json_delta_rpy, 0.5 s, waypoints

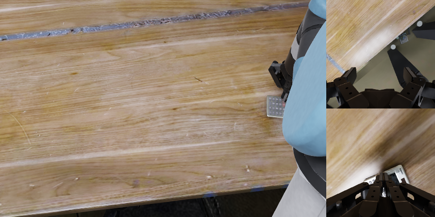R 488 -343 28, 0 -1 -100, -65 -76 0, 1. L 327 253 297, -2 0 -100, -67 -75 1, 85. Camera 58 3 797, 49 -7 -87, -14 -99 0

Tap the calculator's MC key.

{"right": {"position": {"x": 0.6, "y": -0.4, "z": -2.3}, "rotation": {"roll": 0.0, "pitch": 0.1, "yaw": 0.0}, "grip": 0.00}, "left": {"position": {"x": -0.1, "y": 0.0, "z": -0.2}}}
